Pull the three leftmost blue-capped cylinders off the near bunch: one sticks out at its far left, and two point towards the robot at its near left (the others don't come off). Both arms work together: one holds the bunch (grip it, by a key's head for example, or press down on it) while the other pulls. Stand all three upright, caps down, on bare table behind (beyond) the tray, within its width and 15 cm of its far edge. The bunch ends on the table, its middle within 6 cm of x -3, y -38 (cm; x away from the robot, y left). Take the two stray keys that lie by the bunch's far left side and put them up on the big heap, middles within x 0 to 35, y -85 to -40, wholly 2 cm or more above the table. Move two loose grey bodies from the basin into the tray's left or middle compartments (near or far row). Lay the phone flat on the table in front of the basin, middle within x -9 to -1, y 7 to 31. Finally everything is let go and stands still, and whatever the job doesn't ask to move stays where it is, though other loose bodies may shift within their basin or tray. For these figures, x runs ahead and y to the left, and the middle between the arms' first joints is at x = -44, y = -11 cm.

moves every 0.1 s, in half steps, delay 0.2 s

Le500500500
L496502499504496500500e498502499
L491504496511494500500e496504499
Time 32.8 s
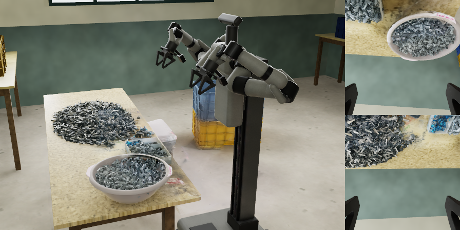C522 R481630753450583475540496408089e542628825 L523631640446583485536506407089e618629631

L487508495517490500500e497506497
L483506494523486500500e496508499
L479508492528484500500e495508496
L475508493532484501500e493510495
L469510490535480503500e491514495
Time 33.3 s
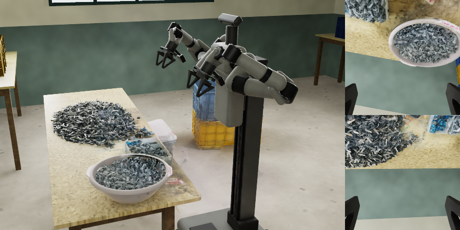C522 R481630753450583475540496408089e542628825 L521633639448585492543518411089e617630630

L466510487538478502500e490514494
L464508488540476501500e488514493
L459510490542476501500e486516492
L455512489545474500500e483518494
L452514492548474499500e479518492
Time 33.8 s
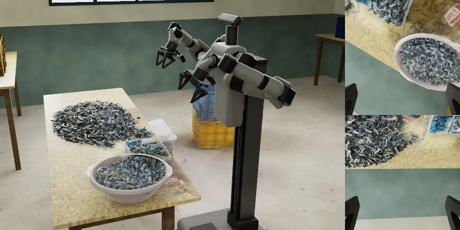C522 R481630753450583475540496408089e542628825 L513636637448585512558545432089e614633629

L448512495548474499500e478518491
L445514498546474496500e475518493
L444518500546474496500e472520494
L444520506545476494500e472518494
L444524513546476492500e470518495
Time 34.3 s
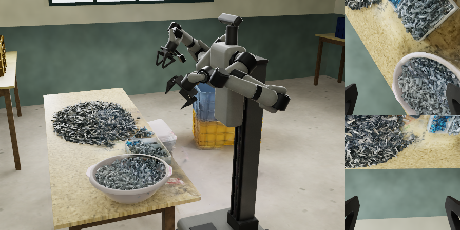C522 R481630753450583475540496408089e542628825 L498643636445575537573565476089e607638627

L443524519543478489500e468516494
L444528528541480488500e465516495
L448530536537482487500e465514497
L451530543534484483500e463512496
L455532549531486480500e462510498
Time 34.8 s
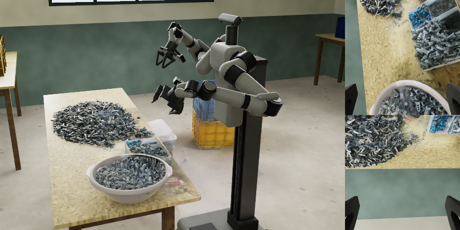C522 R481630753450583475540496408089e542628825 L486651641446565554581557513089e600642626

L459532555527488480500e462508498
L466532560525490480500e464506499
L475532565521492478500e466504500
L481530566517492479500e465504502
L486530565512494479500e467502502
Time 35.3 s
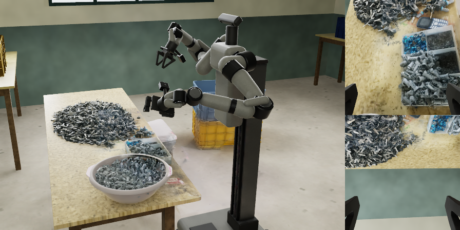C522 R481630753450583475540496408089e542628825 L477662656453559565588533534089e591644625

L493528564510498480500e470500501
L497526557507498481500e471498502
L500524551505498482500e476498501
L504524546502498484500e478498502
L505518538501500487500e482498502
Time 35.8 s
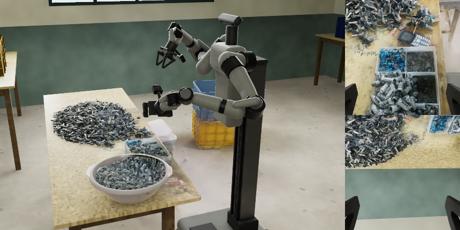C522 R481630753450583475540496408089e542628825 L476671673463560571591510539089e584644625

L504514529499500491500e487498501
L503510520500500494500e490500503
L502506511e496500500
L499502504e497500501
hold
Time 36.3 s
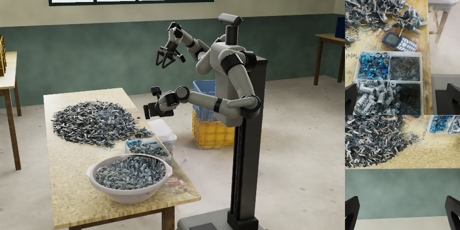C522 R481630753450583475540496408089e542628825 L478675682470563572592501538089e580644626

hold
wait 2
Re500500500
R496500500497502497500e498500499
R489498500495504496500e496500500
R485500501492506493500e492502499
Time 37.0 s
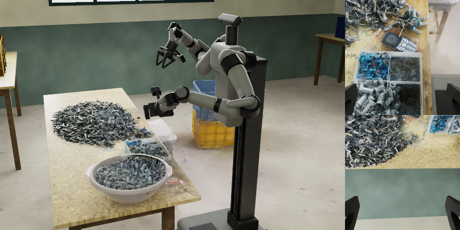C522 R481630753450583475540496408089e542628825 L478675682469563572592501539089e580644626

R479494498488508491500e490502498
R474492501485510490500e487502499
R470492501483512489500e487504499
R464494503481516488500e485504499
R461492502482516486500e484502498
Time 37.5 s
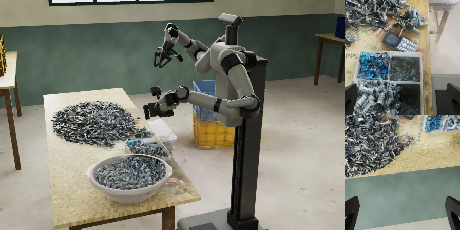C522 R477631752456585470534485407089e540628824 L478675682469563572592501539089e580644626

R456492502479518483500e479502498
R452494501477518482500e477502498
R450494502477520482500e476502495
R446496501477520481500e474502494
R444498500476520478500e472500494
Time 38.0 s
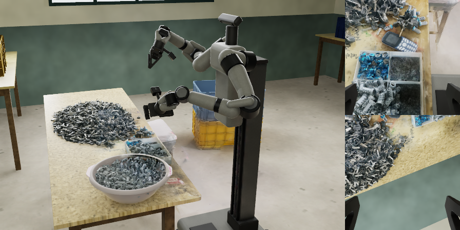C522 R466631753466585459513461409089e534629824 L478675682469563572592501539089e580644626

R444500500475522475500e472500494
R443504497477522476500e472498494
R444510495478522474500e471498491
R443512493478522474500e471498491
R443516491480524473500e471496491
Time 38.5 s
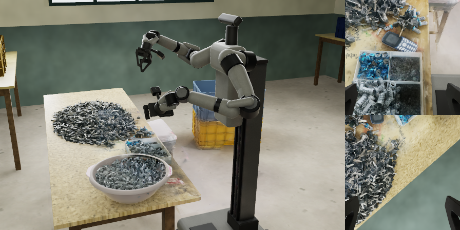C522 R454634752477583449488445417089e528629822 L478675682469563572592501539089e580644626

R447522488483524472500e470494488
R452528486483522472500e470494488
R454534485486522471500e471492487
R458540482490520470500e469490486
R463542479492520471500e470488484
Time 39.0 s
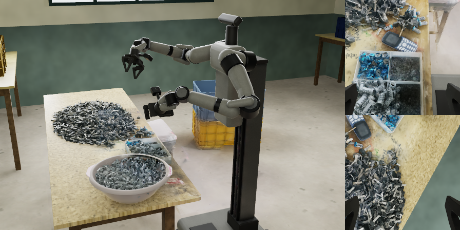C522 R441643749489578439456441433089e521628820 L478675682469563572592501539089e580644626

R470544478496520471500e472486485
R476550478498518471500e474486484
R483556478502518473500e474486484
R488558480506518474500e476484484
R496558481507516475500e479482483
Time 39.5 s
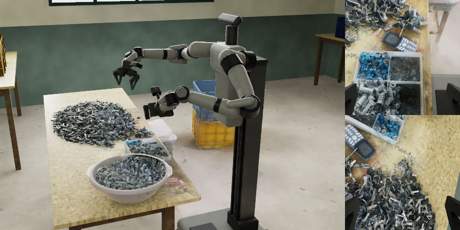C522 R435660743503577437427458446089e514625816 L478675682469563572592501539089e580644626

R502560484509516476500e479480483
R508562490513514477500e480480484
R513560494516512480500e482480485
R515558499517512483500e484478485
R520558503519510484500e487478484
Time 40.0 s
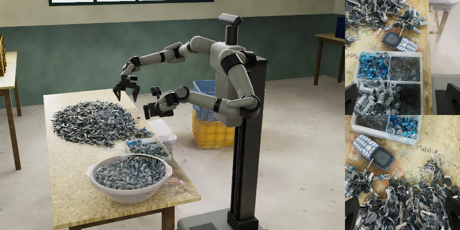C522 R438677740514581443414481453089e509621812 L478675682469563572592501539089e580644626

R522556511521510485500e489480485
R520550514520510488500e490480487
R521544519521508491500e492480488
R522542526521506491500e494480489
R520538525520506493500e494482489
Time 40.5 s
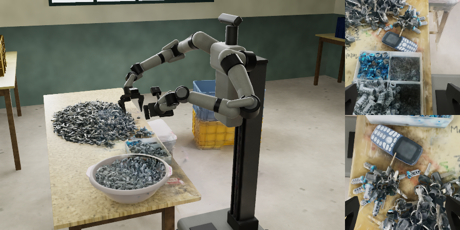C522 R446693742523587456409503459089e507617809 L478675682469563572592501539089e580644626

R517534528519506495500e495484490
R516528525519504496500e497484492
R511522526516502498500e497486492
R508518523513502499500e498488495
R505514521511502500500e500490496
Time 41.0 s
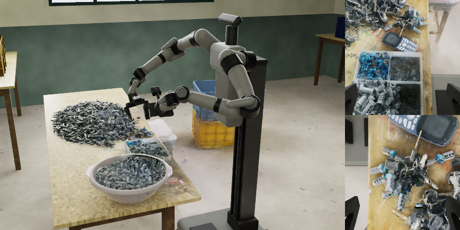C522 R453703749529591469408517465089e505613807 L478675682469563572592501539089e580644626

R505510515508502501500e499492497
R501504509506502502500e499496497
R496500505e498498499
R494500504
R497500503
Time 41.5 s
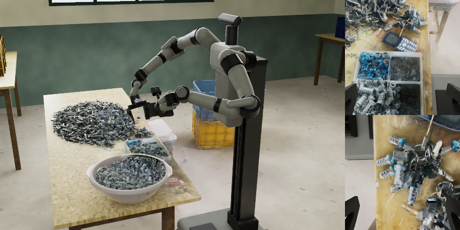C522 R455706752530592475408521468089e505611806 L478675682469563572592501539089e580644626

hold
hold
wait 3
R503514497500500500460
R509526493500500500460
R516540487501500498467
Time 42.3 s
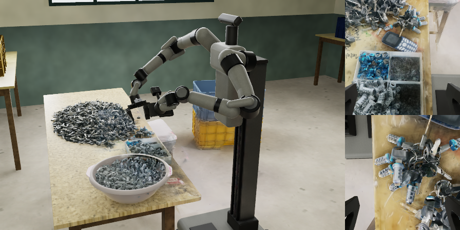C522 R454706753528593476407520468075e505612805 L478675682469563572592501539089e580644626

R524554488501500496488
R523550490
R518538492
R510524497
R507516498
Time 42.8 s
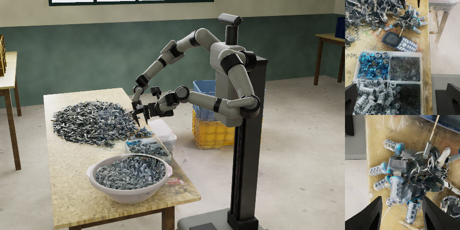C522 R457715750528593476408520468041e504616804 L478675682469563572592501539089e580644626

R507514498
R507514498
R507512498
R506508502
R504508501500500500490
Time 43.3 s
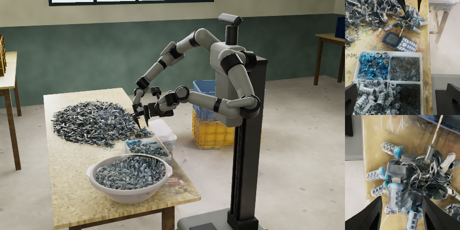C522 R458718749528593476407520468041e504618803 L478675682469563572592501539089e580644626

R504510501500500500490
R506508500499500497495
R504504500
R503502497498500499468
R503502497498500499468
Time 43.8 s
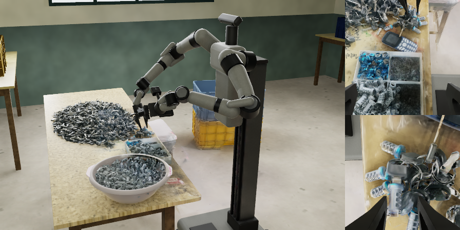C522 R458719749528593476407520468031e504618803 L478675682469563572592501539089e580644626

R503500497498500499475
R503500497500500500475
R503502499500500500475
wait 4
R500486500 L500504506495500507460
R500470500 L498506512492500514460
R498446493500502496490 L497514525487500529460
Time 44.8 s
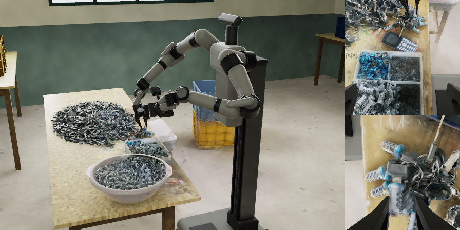C522 R458719750528593476407520468025e504617804 L477675682468563570592503539075e580644626

R489422485498504495490 L496522533481498538473
R477400459495512490490 L499526542477500543489e522502504
R476390439493520480490 L496524539476500546500e516500502
R465408418490524477490 L493522534475498548500
R455430399489524474490 L491518535475498548500
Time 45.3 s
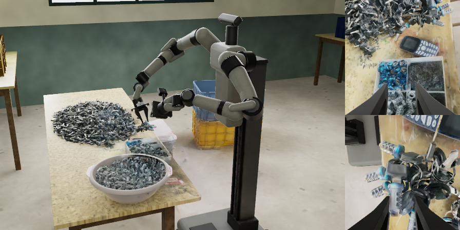C522 R460707747535590474408529475025e504613803 L475679690449560561586536537027e584647628

R453454394489524472490 L497524546478500545500
R454464392489522472490 L492520544478500547500e497522520
R456464393489520474490 L491524539476498546500e491522522
R459462396490518477490 L490520537475498548500
R467466423493512484490 L485512539476498551500
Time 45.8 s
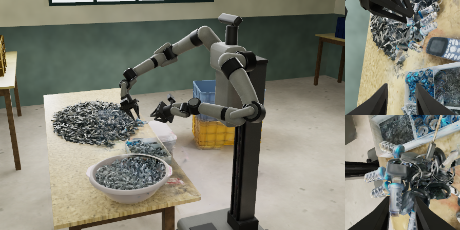C522 R450697725548577458414550494025e495619790 L474684700424545547560576525027e586653633

R476470446493508491490 L491522546478500547500
R487474473495504496490 L475524531483500534500
R489478489e495480485 L456520515489500524500
R491482496e495476490 L454512502495500513500
R488478493 L460504493
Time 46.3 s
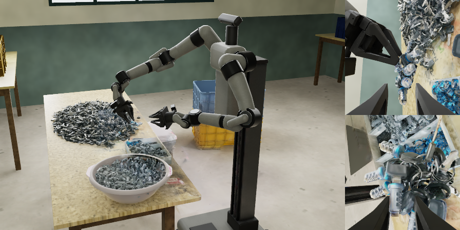C522 R446694712552569450420560500025e491622776 L469690708411521540526596507027e583662642

R491476490 L478498491
R494478489 L491500496
R495482492
R495488496 L499502497
R499494497 L499502497
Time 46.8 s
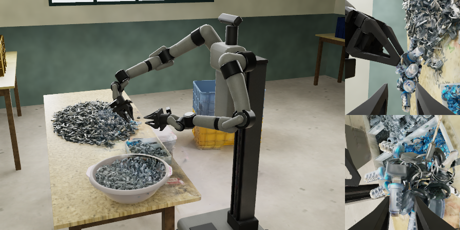C522 R444693713551570450419559500025e490620775 L463691708410518539522597506027e578664645

L499502497
L500502496
hold
hold
hold
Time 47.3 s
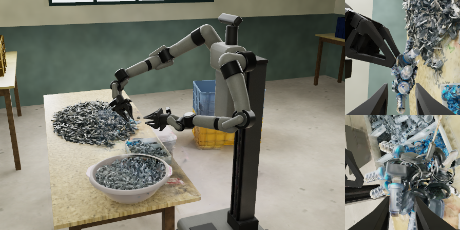C522 R444692712551570450419559500025e490620775 L463691708410518539522597506027e578664645

L492504499
L483508500499498497500
L473506498
L467504496
L469508492
L476506495
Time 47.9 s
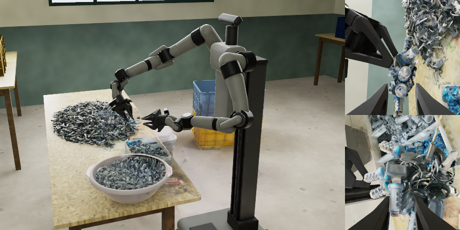C522 R444692712551570450419559500025e490620775 L458692707409518538522597506027e576665647

L487502501
L495500502
L499500502499500497472
L499500502499500497472
L499502502499500497486
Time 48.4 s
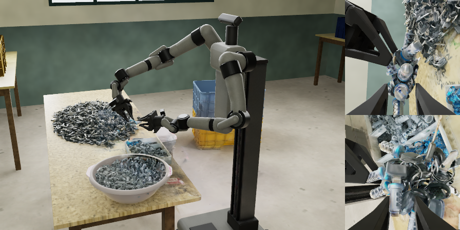C522 R444692712551570450419559500025e490620775 L455693706409519538522597506013e573666648

L501502503499500497490
L502502501499500497490
L501502498498500499490
L510496502
L521492506
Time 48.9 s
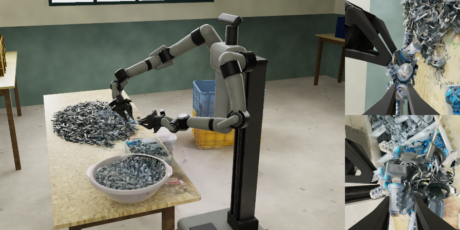C522 R444692712551570450419559500025e490620775 L455693706410520538523597506010e573665648

L534492511
R499504504 L541490516
R499504504 L539492515
R499504502 L535496509
R501504503 L522502504
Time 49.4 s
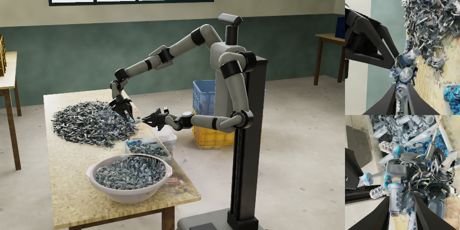C522 R444692712552569449420559499025e490619775 L462690709410519538523597506010e577665646

R501504503 L510502502
R501504503 L504500501
hold
hold
hold
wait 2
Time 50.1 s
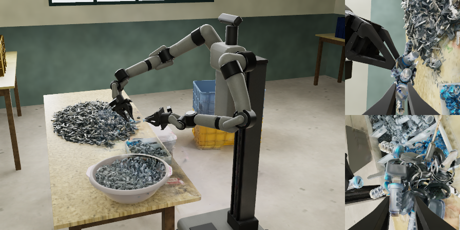C522 R444692712551569449420559499025e490620775 L464690709410520538523597505010e579664645

hold
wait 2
L514496503
L526492506503498499490
L517488483509492493490
L501486460513486488490
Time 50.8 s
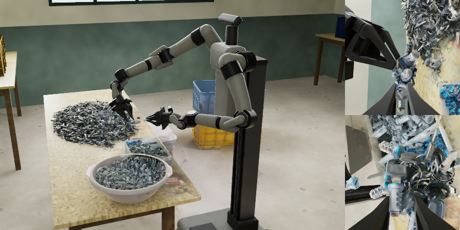C522 R444692712552569449420559499025e490620775 L466689709409519538523597506011e580664645

L471480420522478481490
L447474394528472477490
Re498488493 L438478395532468474490
Re497486490 L439484412534468472490
R496492499493506497490 L439494440538468474490
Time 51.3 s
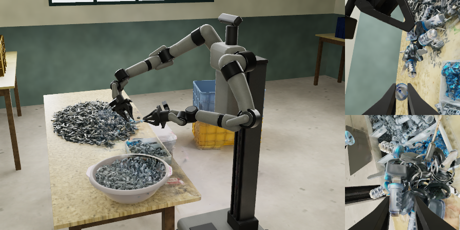C522 R445692712552569450419559499025e490620775 L460685690407530523536588531011e581664644

R494488493483510494490 L439498459538466474490
R496496500471518487490 L441508475539466472490
R498504510463526479490 L440510477539466472490
R500512517459532473490 L439508481540466475490
R499512515459532473490 L439508481540466475490
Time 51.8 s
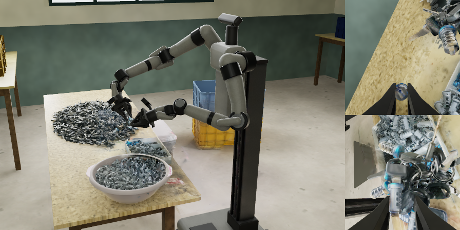C522 R443690711550555432424565496025e491622778 L446687678413549507540561568011e570668653

R499508513458532475490 L440508483540468475490e413494554
R500504511458530475490 L438506483540468475490
R499504508469522481490 L437510486538466474490
R500502504477516487490 L438514493540466475490
R501496498485508494490 L446544522536470478490
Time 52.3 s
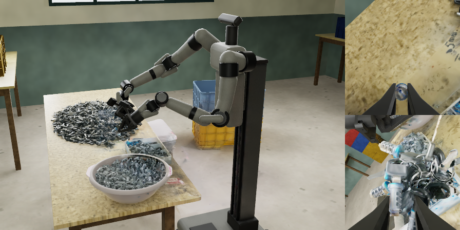C522 R442692715536519409437577492025e496633785 L432693671427568500524526593011e550668667

R499494497494502500490 L453570540533472481490
R496494499 L468584543525484486490
R498494499 L474576529513492494490
R498494499 L482562508504496500490
R499494497 L489552502
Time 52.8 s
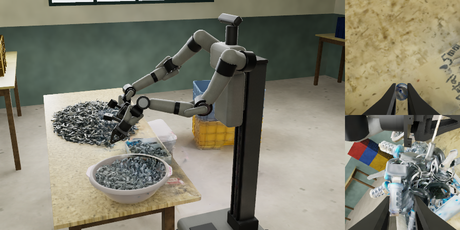C522 R443692714533513407438578489025e497636786 L424710676439579504509502600011e535661681

R499496497 L490538498
L493532497
L494522500
L494512498
L495504496
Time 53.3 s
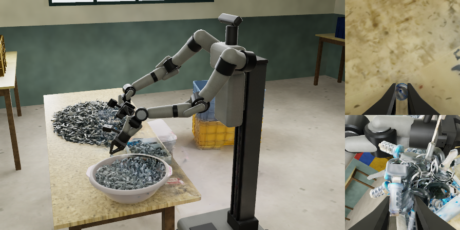C522 R442692714533513407438578489025e497635786 L422723677439579505508500600011e532658683

L499502497
L499500497500498500518
L499500497500498500518
L499500497499498502514
hold
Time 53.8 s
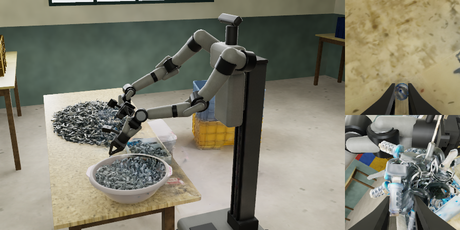C522 R442692714533513406438578489025e497635786 L422723677439579505508500600025e531657683

hold
L496496499
L498496499
L500482500
L502466501
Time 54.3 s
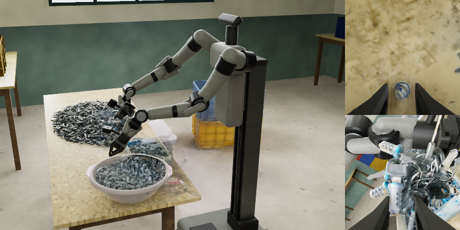C522 R442692715533513406438578489025e497635786 L422724676438579504507500600026e531657683

L505462504
L509468505
L510488506
L505502508
L505508508
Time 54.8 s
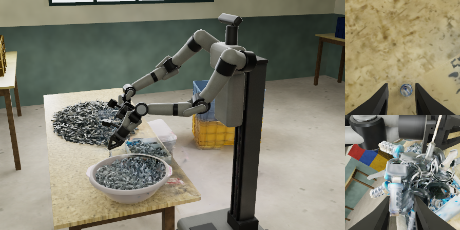C522 R442692715533513406438578489025e497635786 L421714675437577502506502600026e533659683

L505506508
L505504508
L505506508
L502504505
L500502504
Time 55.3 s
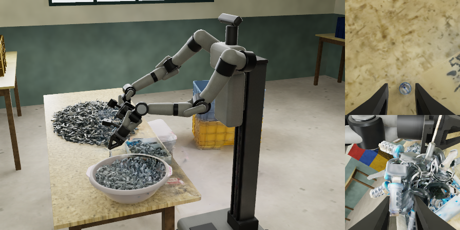C522 R442692715533513406438578489025e497635786 L422715676438578503506502600026e533659683

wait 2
L504486501
L507472498
L511440489504502506500
L517422483506506511500
L525406469510510523500
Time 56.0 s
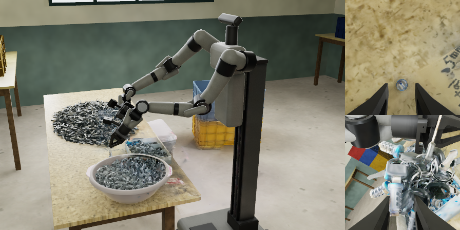C522 R442692715533513406438578489025e497635786 L423710677438578505507500600026e535661682

L532400461514514531500
L547408477516518536500
L556418505518522541500
L565444538519522544500
L571464562520520542500
